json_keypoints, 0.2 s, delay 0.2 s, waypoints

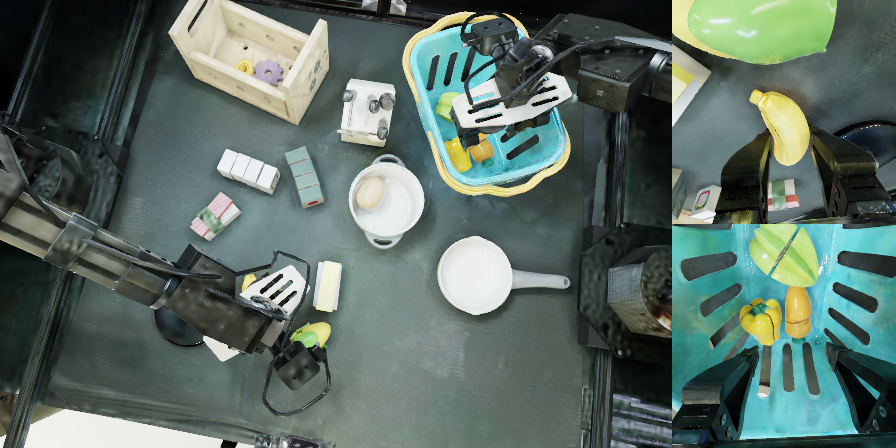R 187 -191 84, -3 -2 -100, 44 -90 1, 66. L -111 115 15, 11 14 -98, -77 64 0, 29. Camera -107 -10 699, 19 4 -98, 17 -98 0
{"right": {"points": [189.9, -188.4, 204.3, 167.9, -152.8, 84.0, 205.6, -229.5, 84.7]}, "left": {"points": [-124.5, 98.9, 133.2, -130.0, 130.9, 15.1, -92.5, 99.7, 15.0]}}

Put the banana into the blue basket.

{"right": {"points": [166.3, -190.7, 277.9, 150.8, -140.7, 161.8, 197.6, -212.1, 156.2]}, "left": {"points": [-118.0, 101.5, 210.9, -127.7, 119.4, 90.5, -91.7, 92.3, 92.0]}}
